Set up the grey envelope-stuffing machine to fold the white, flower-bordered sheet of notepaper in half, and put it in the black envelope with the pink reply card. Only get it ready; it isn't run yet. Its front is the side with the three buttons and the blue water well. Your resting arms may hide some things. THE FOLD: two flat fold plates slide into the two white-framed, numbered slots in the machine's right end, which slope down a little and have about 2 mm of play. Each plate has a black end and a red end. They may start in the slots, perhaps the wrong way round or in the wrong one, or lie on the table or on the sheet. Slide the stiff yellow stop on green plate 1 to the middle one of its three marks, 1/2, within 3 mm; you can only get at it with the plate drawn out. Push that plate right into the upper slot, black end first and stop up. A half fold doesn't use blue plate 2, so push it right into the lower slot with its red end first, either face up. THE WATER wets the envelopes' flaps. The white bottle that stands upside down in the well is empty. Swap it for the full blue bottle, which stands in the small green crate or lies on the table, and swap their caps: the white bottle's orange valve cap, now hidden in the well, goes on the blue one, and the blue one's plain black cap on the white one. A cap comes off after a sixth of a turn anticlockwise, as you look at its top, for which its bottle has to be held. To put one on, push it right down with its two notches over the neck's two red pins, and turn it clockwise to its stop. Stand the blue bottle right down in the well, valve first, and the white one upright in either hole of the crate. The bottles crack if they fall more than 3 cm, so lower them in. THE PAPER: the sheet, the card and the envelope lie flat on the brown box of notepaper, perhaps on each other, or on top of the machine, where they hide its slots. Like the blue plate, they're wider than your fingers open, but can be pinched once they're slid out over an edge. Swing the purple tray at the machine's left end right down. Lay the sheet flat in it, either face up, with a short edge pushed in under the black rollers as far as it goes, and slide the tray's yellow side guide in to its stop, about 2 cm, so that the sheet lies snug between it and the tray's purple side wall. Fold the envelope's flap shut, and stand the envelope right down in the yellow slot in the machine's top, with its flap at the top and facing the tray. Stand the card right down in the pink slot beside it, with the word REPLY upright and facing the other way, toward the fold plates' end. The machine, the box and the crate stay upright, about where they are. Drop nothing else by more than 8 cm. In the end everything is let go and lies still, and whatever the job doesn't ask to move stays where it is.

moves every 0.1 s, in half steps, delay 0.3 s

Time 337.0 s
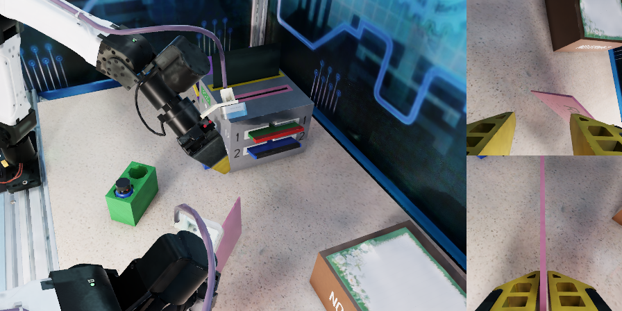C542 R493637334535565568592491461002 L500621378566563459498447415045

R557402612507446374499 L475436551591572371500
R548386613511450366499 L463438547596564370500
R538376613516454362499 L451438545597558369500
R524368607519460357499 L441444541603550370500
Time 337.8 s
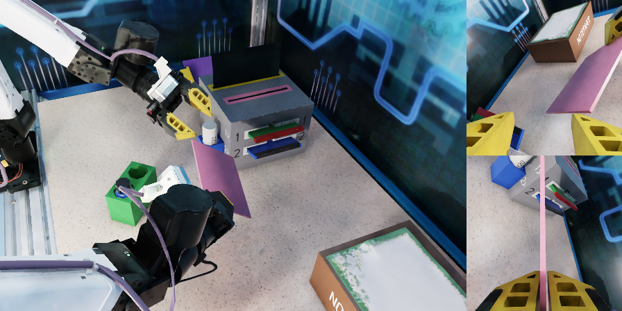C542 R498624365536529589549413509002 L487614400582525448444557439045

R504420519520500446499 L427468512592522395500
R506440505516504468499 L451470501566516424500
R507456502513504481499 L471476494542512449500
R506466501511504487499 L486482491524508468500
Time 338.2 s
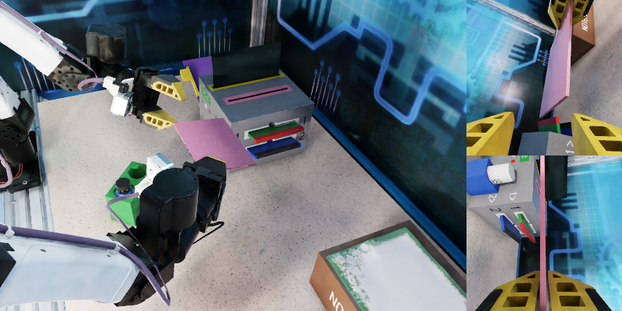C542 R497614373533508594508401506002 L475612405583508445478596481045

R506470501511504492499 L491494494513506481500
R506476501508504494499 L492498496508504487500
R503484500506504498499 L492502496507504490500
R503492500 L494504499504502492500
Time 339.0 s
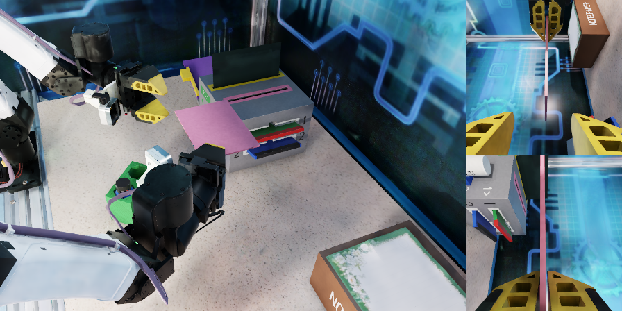C542 R498609374535500594499400500002 L471608404581500441501600500045

L502510503
L501508502
L500504500
hold
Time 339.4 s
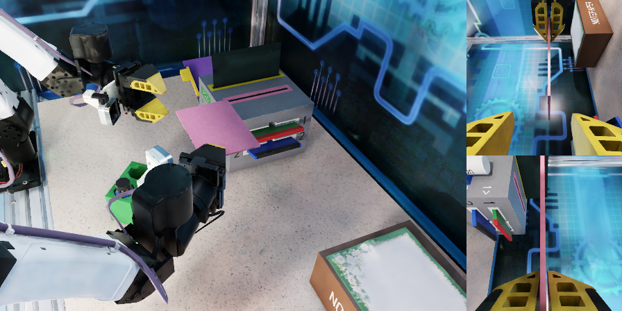C542 R498609374535500594499400500002 L472608405581499441501600500045

hold
L515500487
L529500476
L544496468
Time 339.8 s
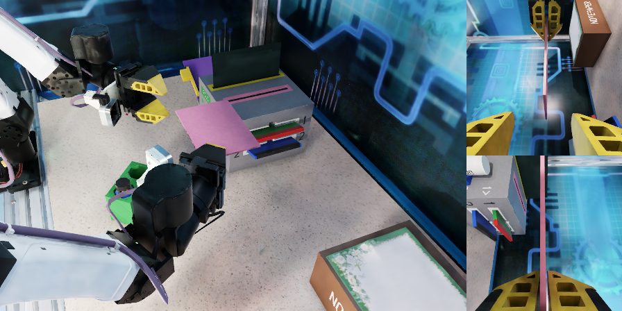C542 R498609374535500594500400500002 L472608405581499441501600500045

L552482467499498496500
L559468472501496492500
L560466473500494490500
L547468483500492490500
L532472494500492490500
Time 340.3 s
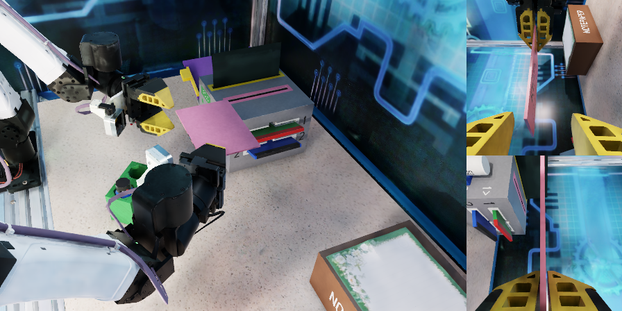C542 R498609374535500594500400500002 L476612398578503438496600500045

L521472505500492490500
L518470504500494490500
L517472503501494492500
L517472503501494492500
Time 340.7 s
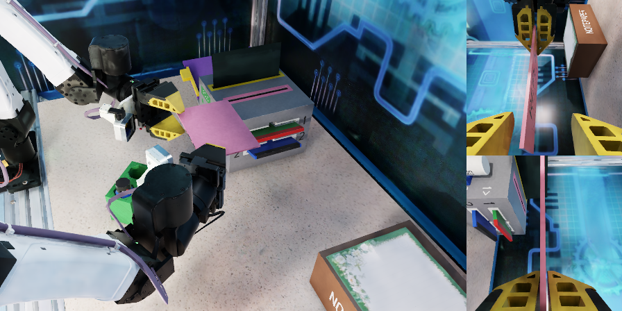C542 R498609374535500594500400500002 L480612396579503438496600500045

L514476502500496493460
L507488500499498496460
L503496500500498497475
hold
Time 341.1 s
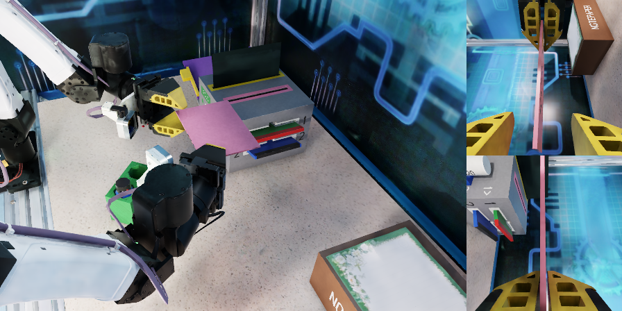C542 R498609374535501594500400501002 L482609396580500440500600500025

hold
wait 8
R498502501499500498529
R498502501499500498529
R498502501499500498520
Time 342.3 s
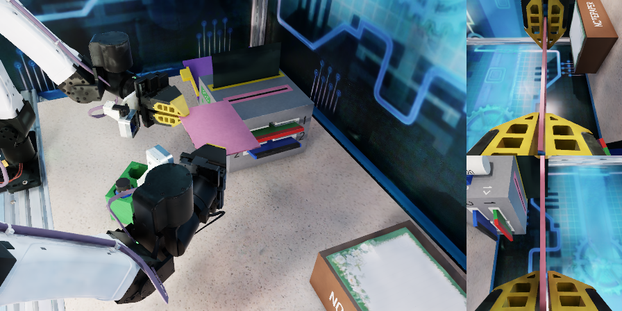C542 R498609374535500594500400500002 L482608396580500440500600500002

L498504501
L498506501
L498506501
R488502474 L498506501
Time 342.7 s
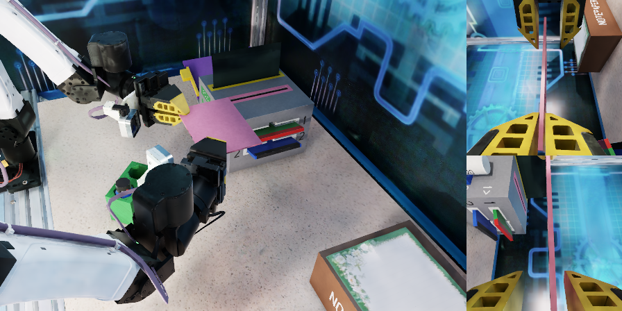C542 R498609374535500594500400500030 L483607396581498441502600500002

R481502447 L497506500
R472504424 L498506497
R469506414 L498506497
R503510443501504529505 L487484517484492519498
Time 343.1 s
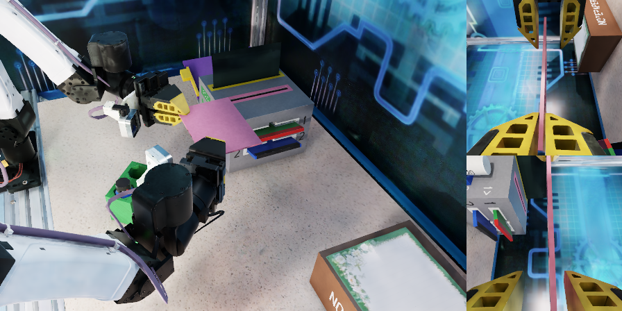C542 R497609372535500594499400501030 L483607396581498441502600500002

R535516474504508556505 L477462537466480532498
R577520493509520593511 L467430564441462551498
R603512499516528617509 L467410584422446562498
R620518491524540631513 L487430594406434571498
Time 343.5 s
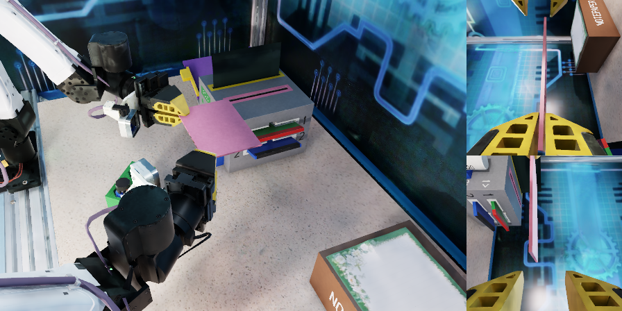C542 R497606361539500592505400498034 L481607397581501442496600496002

R623536482527548642509 L505462595398428577498
R616556469532556645513 L527506597391422578498
R613560462534562644509 L537524597387416573498
R608560451540570639512 L549530598387410558498
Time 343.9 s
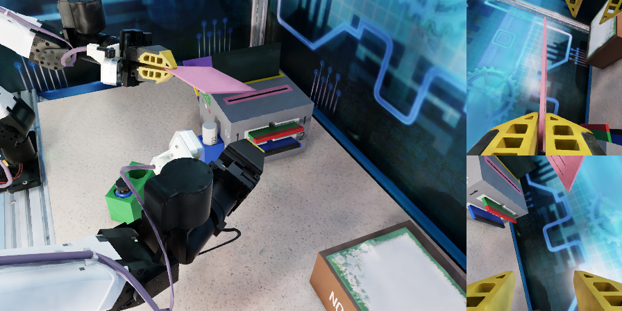C542 R513602362549513586552416483050 L478586407593501463482589458002

R605558443542576635508 L562534598388404547498
R596562435546582630513 L582548606393400534498
R588564428548586626509 L595552609399396522498
R581566421549592621512 L590558600417406509498
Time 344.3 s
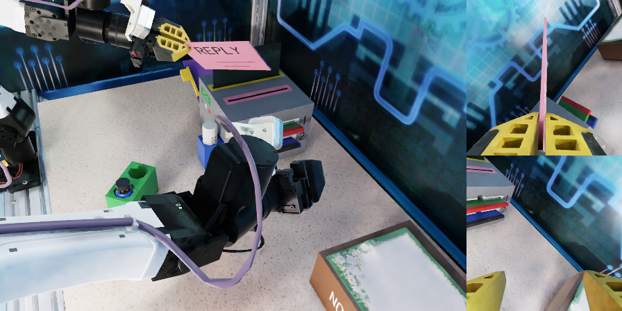C542 R531605357559533574580467451065 L487585420598520495485550414002

R575568416550596615508 L580560585431416501498
R565568410550602609512 L544556560456442498498
R559570405550608605508 L518546539474462495498
R550572399550612599507 L499524523485478493498
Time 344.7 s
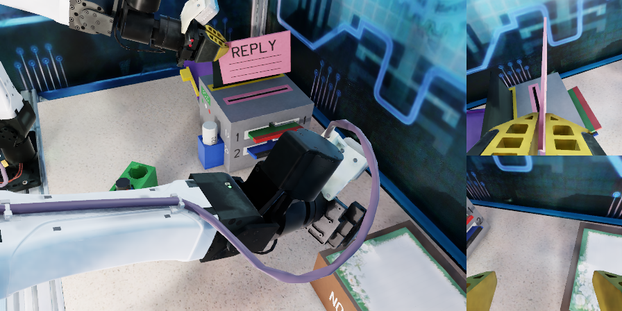C542 R545609347563552558555522420081 L503595433590536526523511403002

R543572396549616593500 L497510517492484493498
R532578392546620590500 L498510514496488495498
R526578389545624586500 L498508511498490497498
R516576397538616576500 L498508511498492497498
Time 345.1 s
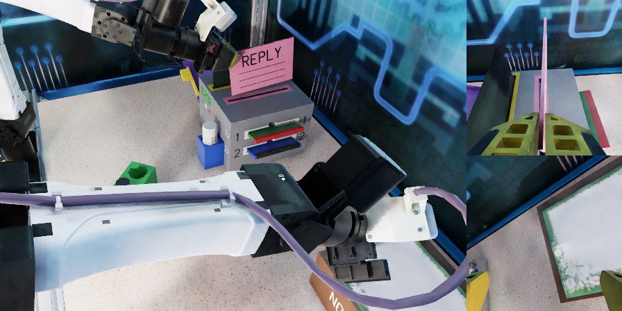C542 R555615334561568541494556417091 L506600436586539533535501406002

R507574405531606566500 L500510510498492497498
R497560435520574547500 L499508508499494496498
R490548460511546532500 L501506504
R489538475503524520500 L502502503
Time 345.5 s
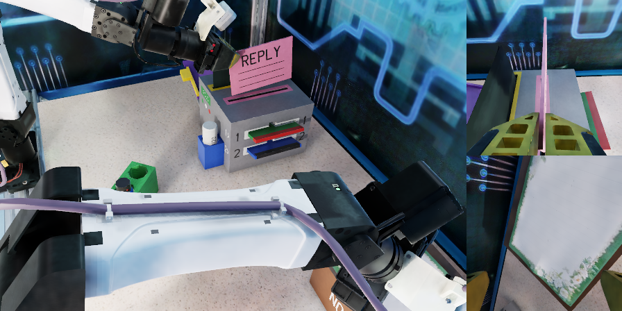C542 R561621320553581526436558450091 L506600437586538534537500407002

R495530479499516516500 L502498503
R497528482497510512500 L503500500
R498528484497508510500
R499526486497506510500 L500504497
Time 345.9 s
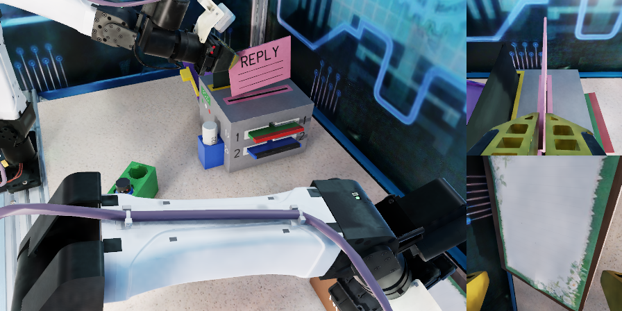C542 R560623317550584522424554465091 L506600438586537536539499408002

R499520488498504507500 L500504500
R498512491
R499502496
hold
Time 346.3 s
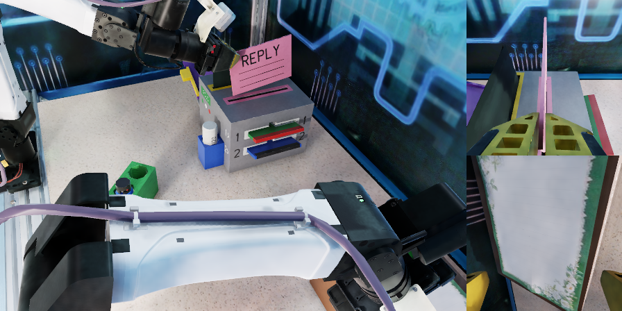C542 R560627315547586520420551467091 L506600438586536536539499408002

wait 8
L499512498
L496518498
L497524500
L500512500
L502504499499498496498
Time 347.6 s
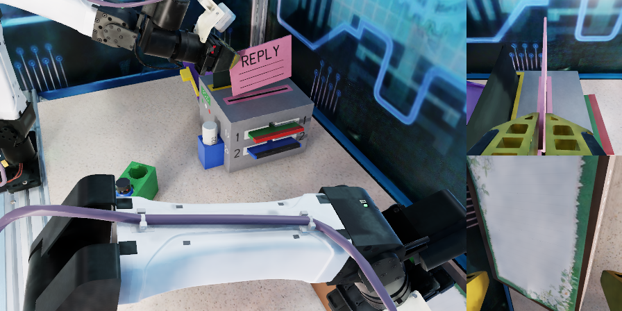C542 R560627315546587519420550467091 L505602438585538536539500408002

L502510499
L500514500
L498516501
L500508503
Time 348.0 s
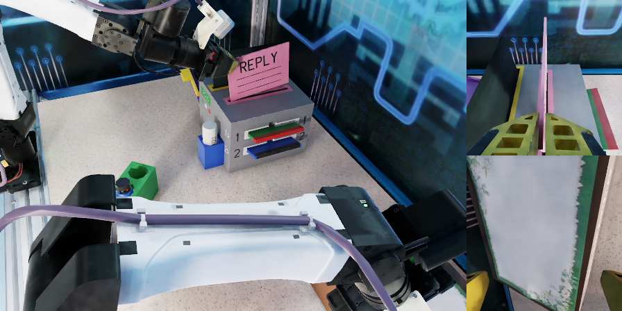C542 R560627315546587519420550467091 L505604438585538536539500408002

hold
L501496502
L501496502
L501494502
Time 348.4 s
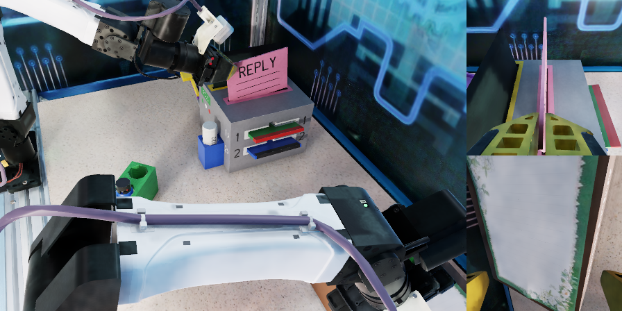C542 R560627315546587519420550467091 L505607437585539536539499408002

L501494502
L501494502
L501496502
hold
hold
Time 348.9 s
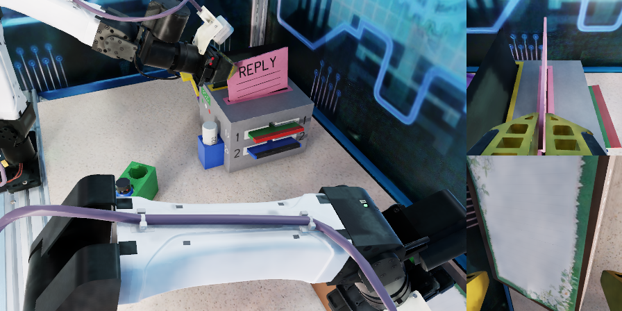C542 R560627315546587519420550467091 L505607438585538536539499408002

hold
hold
L490502497
L484506495
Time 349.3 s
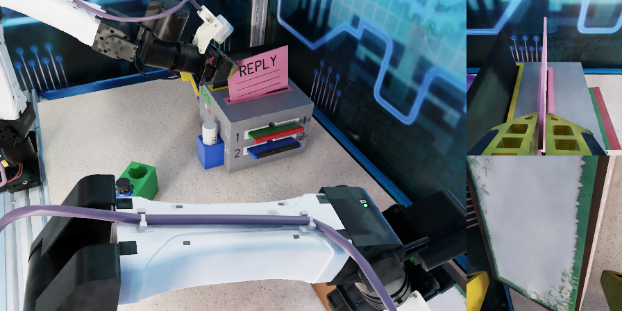C542 R560627315546587519420550467091 L505606438585537537540499408002

L484514495
L488512497498500501498
L490512497
L492518499
L492518499
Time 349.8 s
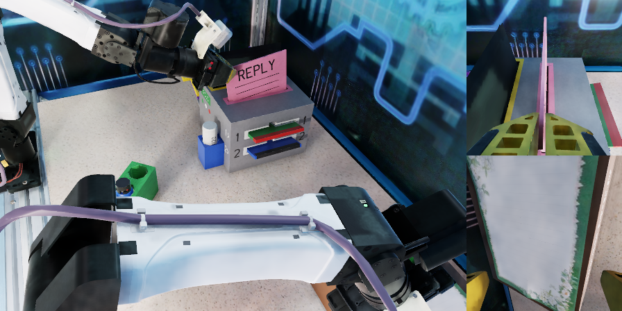C542 R560627315546587519420550467091 L504609437585537537540499408002

L492516499499502506498
L497518500497502512498
L501522502495502516498
L505526504493502520498
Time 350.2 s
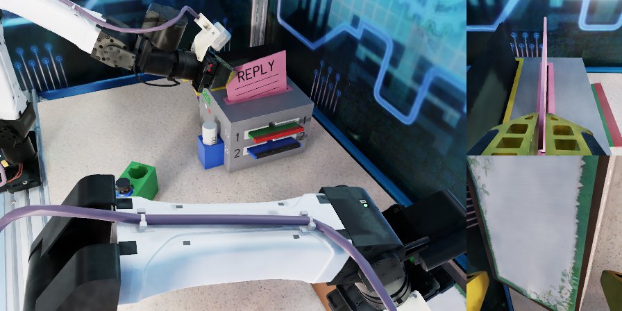C542 R560627315546587519420550467091 L504610437586536537540499408002

L510528503492502523498
L507520500493504520498
L506516501491504519498
L507512502490504517498
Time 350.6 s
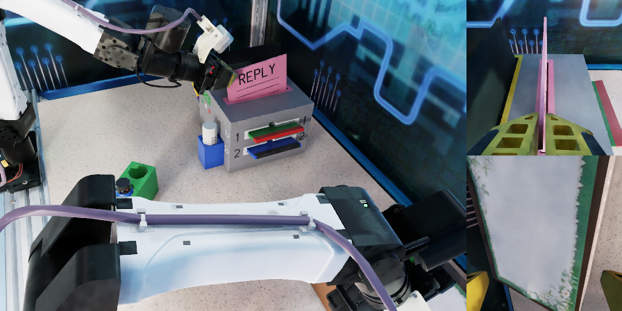C542 R560627315546587519420550467091 L505613437584540537541500409002

L507510502490504517498
L503510500491504514498
L503510500493504510498
L500508500492504509498
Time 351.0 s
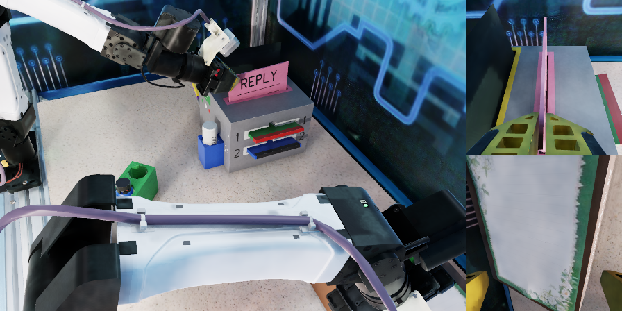C542 R560627315546587519420550467091 L506614438581545537541501409002

L500508500493504508498
L500508500493504508498
L500508500493504508498
L499508498494504509498
L499508498496504508498
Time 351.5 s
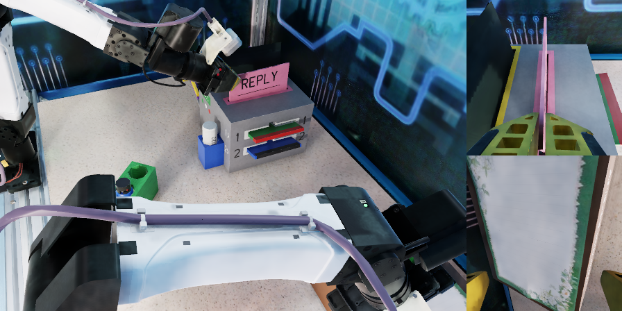C542 R560627315546587519420550467091 L507614438581547536541501409002

L498508497498504504498
L496508495
L496506498
L496506498
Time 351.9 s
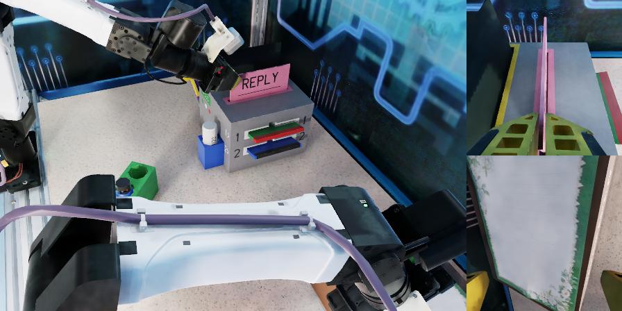C542 R560627315546587519420550467091 L507614438580549535540499408002

L496506498
R500520500 L496506498500500503520
R498542501 L496506498500500503520
R496562501 L496504498501500502515
R497574502
R501570504 L501496502
